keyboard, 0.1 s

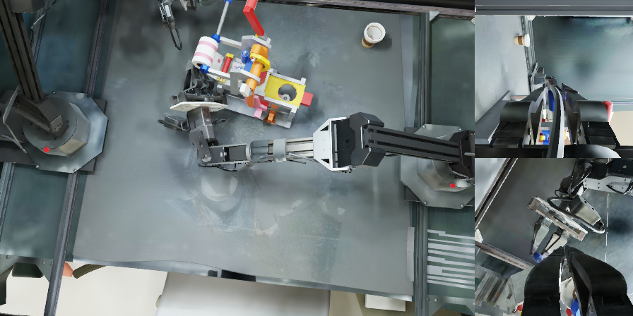R -96 792 374, -21 -9 97, -62 -76 -20, 0. L -15 754 530, 97 0 -24, 0 -100 0, 15. Camera 919, 1 98 19, 100 -1 0

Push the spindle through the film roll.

R> d2 r1 L> x15
